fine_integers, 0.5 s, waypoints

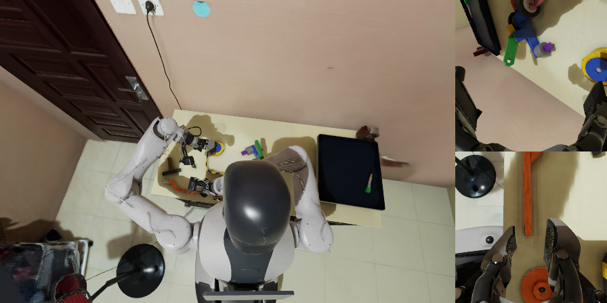R 226 222 91, 6 70 -71, 99 -15 -6, 31. L 394 154 240, -21 -73 -65, 21 62 -76, 118. Camera 26 56 1227, 34 1 -94, -1 -100 -1
22627,22232,9061,-19064,-16017,-7239,3103,39444,15413,23962,-4258,-27320,12614,11808

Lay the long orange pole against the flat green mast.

21961,23330,8706,-19038,-16048,-7203,3150,39295,15387,24633,-5522,-27258,12349,11820
